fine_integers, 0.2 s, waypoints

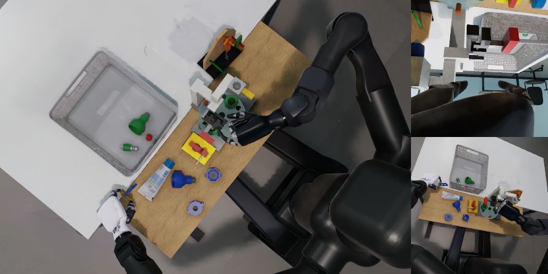R 398 -15 285, 75 9 -66, -12 99 0, 43, tips -30 92 161, -35 152 177, -32 94 110, -52 98 108, -68 101 103. L 529 346 68, -2 -39 -92, 99 -16 5, 45, tips -7 106 161, -6 173 167, 9 105 109, 27 109 111, 48 115 108. Camera 356 140 1351, 6 -8 -99, -81 -59 0
39817,-1452,28472,-1379,22855,575,4305,-3043,9191,16140,-3480,15193,17655,-3186,9388,11035,-5168,9774,10758,-6765,10115,10302,52857,34597,6756,21546,18236,-3866,4500,-666,10560,16067,-586,17287,16674,910,10547,10903,2734,10946,11084,4780,11525,10806

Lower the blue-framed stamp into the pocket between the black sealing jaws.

39757,1814,26949,-1578,22684,786,4948,-3043,9206,16135,-3479,15161,17655,-3186,9388,11035,-5168,9774,10758,-6765,10115,10302,50713,33082,6740,21055,17934,-4552,0,-668,10557,16068,-583,17249,16679,910,10547,10903,2734,10946,11084,4778,11524,10797
